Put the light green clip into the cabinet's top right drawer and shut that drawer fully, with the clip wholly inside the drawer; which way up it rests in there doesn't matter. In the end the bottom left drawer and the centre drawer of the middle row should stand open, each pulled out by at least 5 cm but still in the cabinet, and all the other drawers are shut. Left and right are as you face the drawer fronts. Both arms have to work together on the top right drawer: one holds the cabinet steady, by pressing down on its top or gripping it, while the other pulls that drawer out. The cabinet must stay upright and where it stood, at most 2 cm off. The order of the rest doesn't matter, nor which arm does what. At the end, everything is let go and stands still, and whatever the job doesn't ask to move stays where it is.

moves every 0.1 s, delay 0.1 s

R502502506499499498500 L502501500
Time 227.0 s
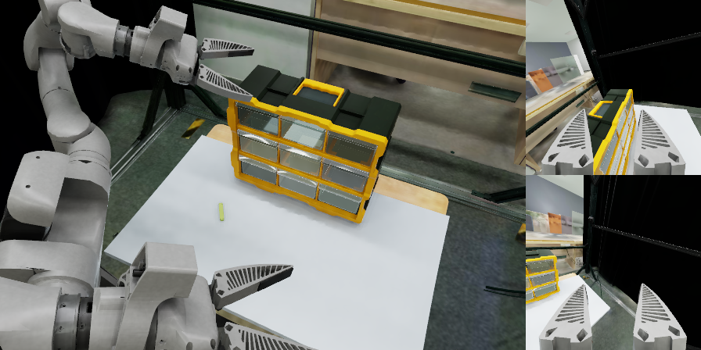C548 R516620299593533518526478406118e412636225 L498623431594533505497522403119e361629467

R503503511498497496500 L503502501
R503503515498496495500e493505499 L504503501499500500500e490496492
R501499511499498496500e488500500 L503501500e487495489
R502502508498499496493 L503502503499499500492
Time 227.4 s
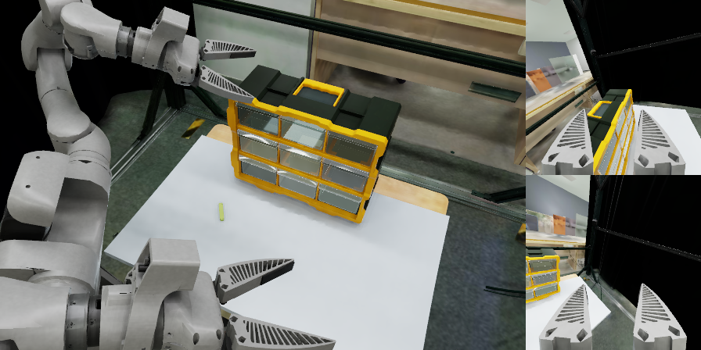C548 R517621303594529521528474408118e412638225 L499624430594533504497522402119e360629466

R504503511498498495493 L504502502499500500492
R503503516498496495500 L504503501
R501499511499497496500 L502501500e497499497
R501500510498498496500 L503500500500500499496e497498497
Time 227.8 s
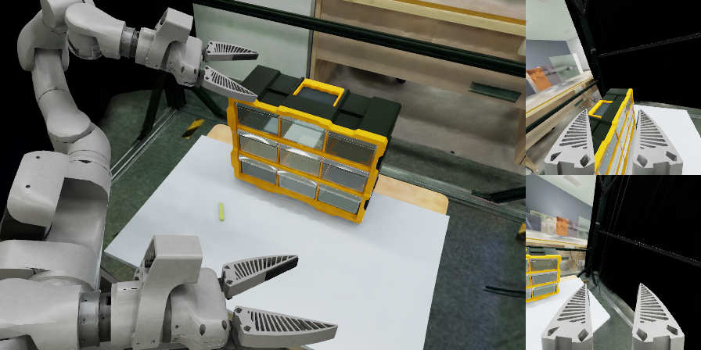C548 R519623307594525522529470409111e412640225 L500625431594534504497521402110e359628465

R503501512498498495500 L504501502
R503503515498497495500 L504503501499500500500
R501501511499497497500 L503502500
R501500511498497496492 L503500500499500500495
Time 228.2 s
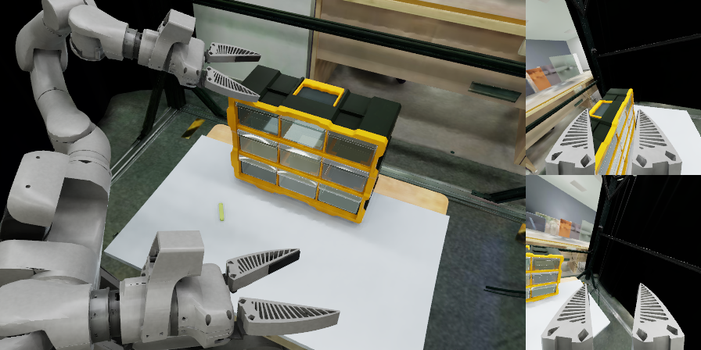C548 R520624311595520525530466411111e413643224 L501626431594534504497520402107e358628464

R503501513498497495492 L504501500499500500495
R502503516498496495495 L505502501
R501501511499498496500 L503501501
R501500510498498496500 L503501500499501500495e505504505
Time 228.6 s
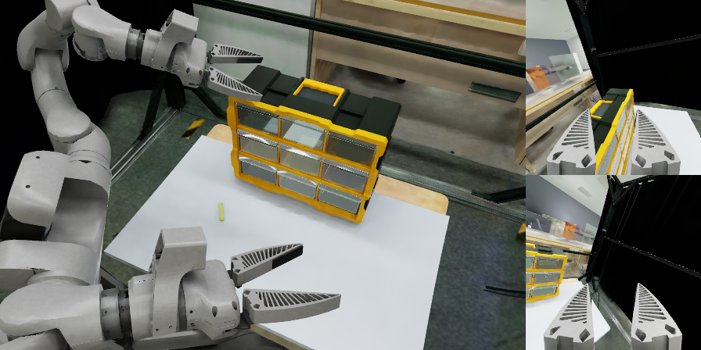C548 R521625315595516528532462413103e415645224 L502626432594534504497519402102e359628465

R503501512498497495500 L504502500499501500495e506505506
R503503516498496495500 L504501501
R501500511499498496500 L503500501
R501501511498498497492 L503500501
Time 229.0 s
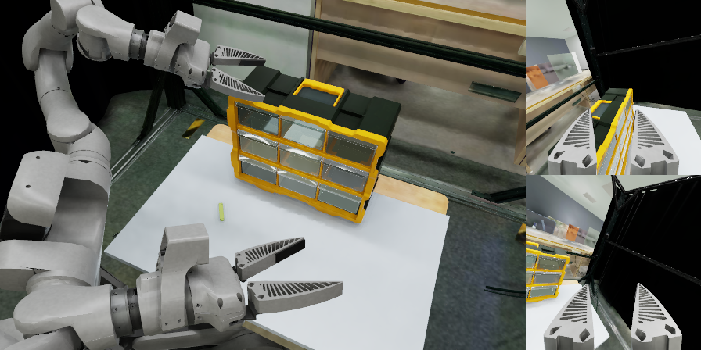C548 R523626320595512530532458415103e416647224 L504627432594534503496518402097e361629466

R502502512498497496492 L504501501499500499500
R503505515498496495500e501504500 L505503501
R501502510499498496500 L502500500
R501501510498498497500 L502500500499500500491
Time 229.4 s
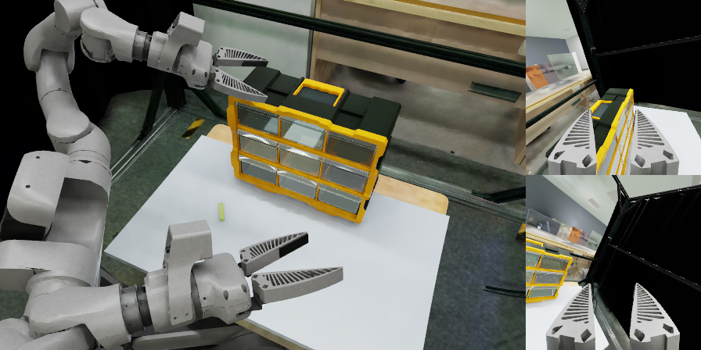C548 R524628324594507533533453418095e417648224 L505628432594534502496517402097e361630467

R503502513498497496500 L504501500499500500491
R503506517498496496500 L505502501
R500505512499497497500 L504501501
R501504511498497497492 L503501500
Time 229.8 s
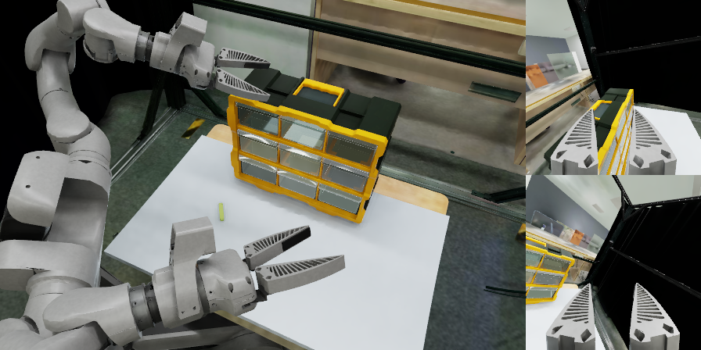C548 R525628328593503536533449420095e419650224 L506628433594534502497516401087e362630467

R502504513498497496492 L504502500499501500500
R502505516498497496500 L504502499e506505505
R501504511499498497500 L503500500
R501505511498497497500 L503500500499500499492
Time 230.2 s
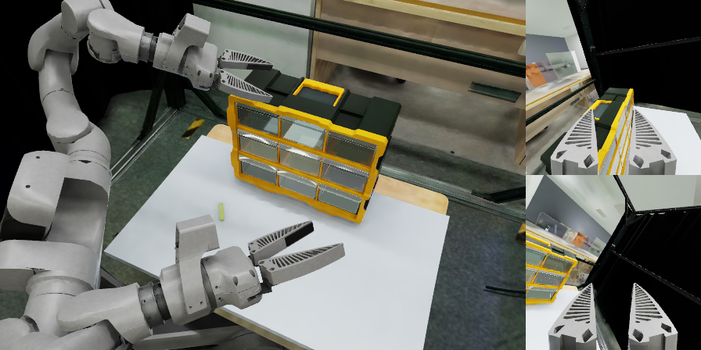C548 R526629333592499539532445423087e421651224 L507629432594534501496515401087e363630468

R502505513498497496500 L503501501499500499492
R503506516498496496500 L504501500499500499495
R501504511499497498500 L503500501
R500505511498497498492 L503500501500500500496
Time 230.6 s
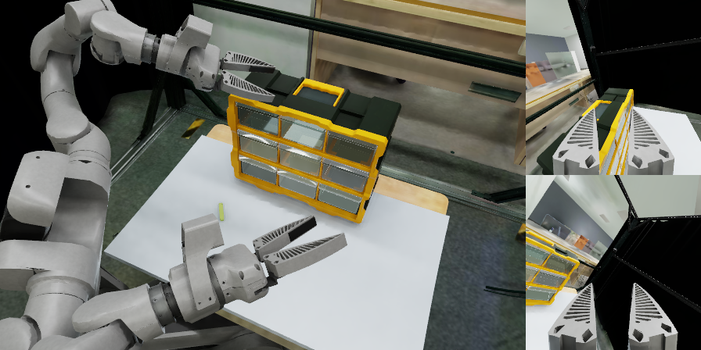C548 R527630337590495543532441426087e423653224 L509630433594534501496514401078e364631469

R502505514498497496492e512508502 L504501500
R502507517498496496500e515509503 L504503500499500500500
R501501516497496494500 L505503501498500500495
R501501515497496494500 L505502501499500500495
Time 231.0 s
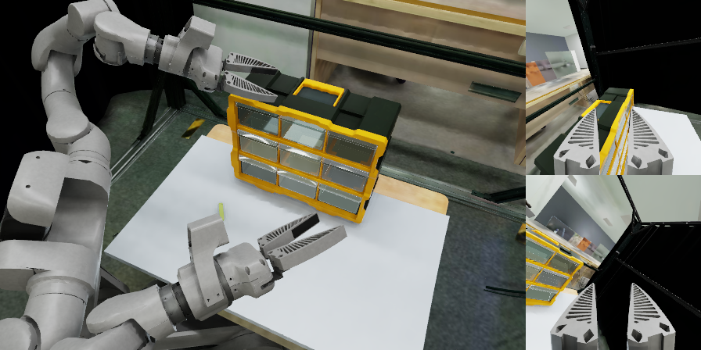C548 R529633341588492546531437429079e427656225 L510631433594534501496513401074e365631469

R502503515498497496500 L504501501
R503506515498497496492 L505502501499501500495
R504506515497496495492 L505502501498501499495e505505504
R503507514498496496500 L504500501
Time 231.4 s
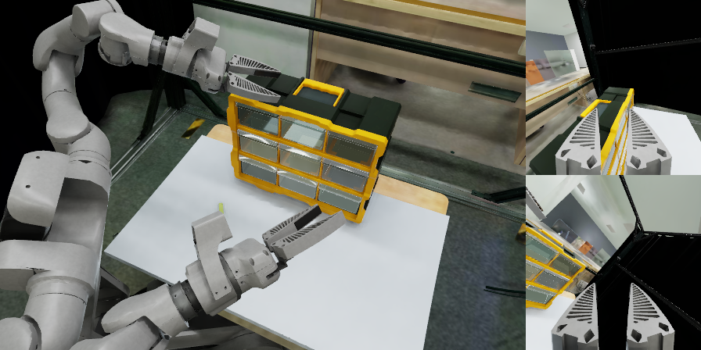C548 R530633347585487550529432433073e430658226 L512633433594534499495512401066e366631470

R503506514498496496500 L504498501
R503506515497496496500 L505500501
R503506514498497496500 L505501500499500500500
R503506514498497496492 L505502500499500500491
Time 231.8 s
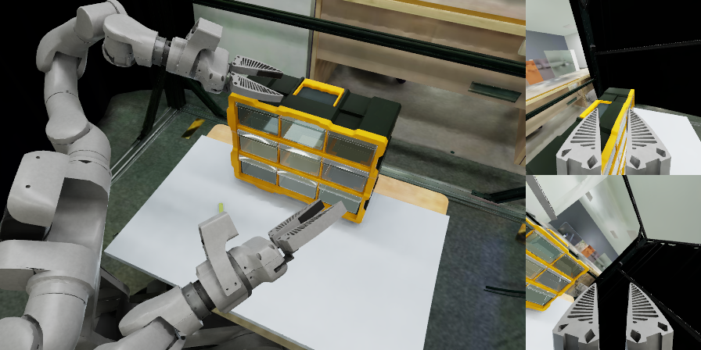C548 R531635352582483555527427437071e433660227 L513633434594533499495511401065e367633471

R503505515497496496492 L505503501499500500491
R503505513497496496500 L505502500499500500495
R503506513498496496500 L505502500
R503507513497495496500 L505502501499500500500
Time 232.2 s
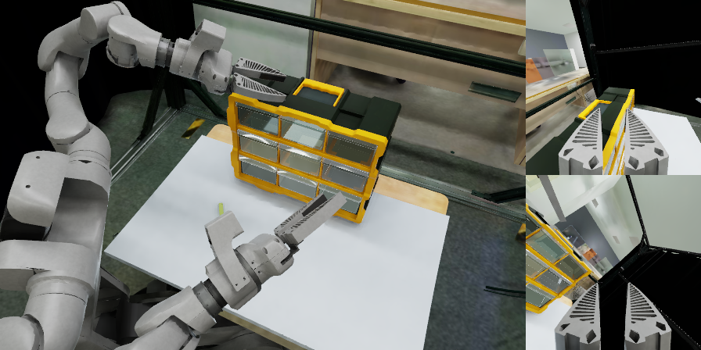C548 R532636357578480560525423441063e435662228 L515634434594534499495510401055e368633471

R503504509499498497500e511521503 L503501500
R502499507500500497500e520526504 L503501500
R501486512500500493494e530527506 L504501501499501500492e504505503
R502483517499498490494e537524507 L504501500499501500491e504505503
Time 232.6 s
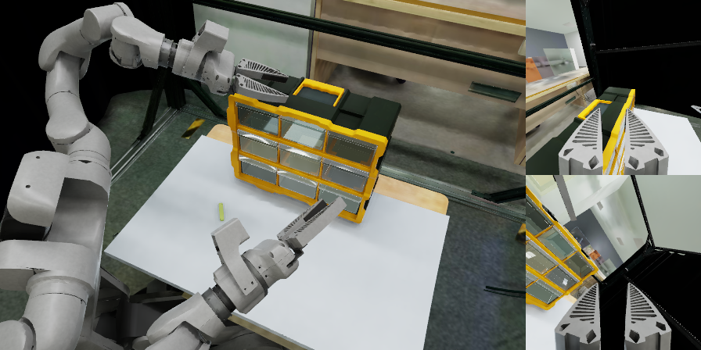C548 R534643360576482563528422444062e436666228 L516635434594534498495509400053e369633472

R504483521498497489500e543520508 L503499500499500499495
R505483522497497489500e544521509 L503501500
R506482525497496488500e544523511 L503501501
R506481527497495487500e542533515 L504501501
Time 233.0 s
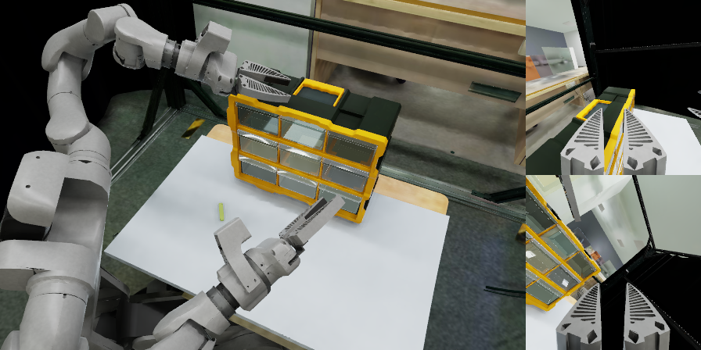C548 R534646363574481564526420446057e442673230 L517636434594534498495507400046e370634472

R505480529497495486500e538540519 L504501501499501500500
R502478529497494487500e533541521 L503502500
R500478530498494488500e528538522 L503501501499500499491
R502480523499496490500e521530520 L504501502499500499491
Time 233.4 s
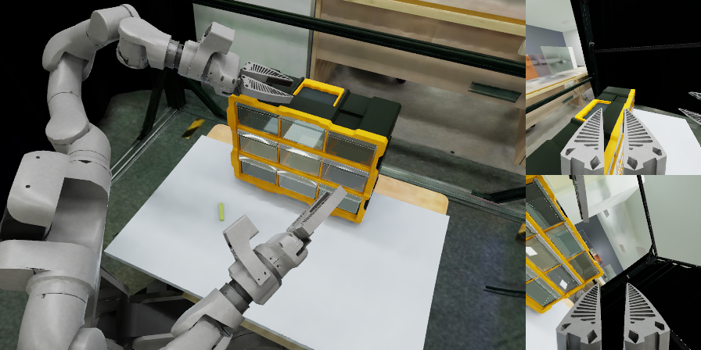C548 R536646370569477569521416451057e449683233 L519637435594534497494506400044e370634473

R504487515499497492500 L504501501
R504496509499498496500 L503500501
R502498511499498496494e504516510 L503500501e505503503
R502500513498497495494e504519512 L504501501e506504503
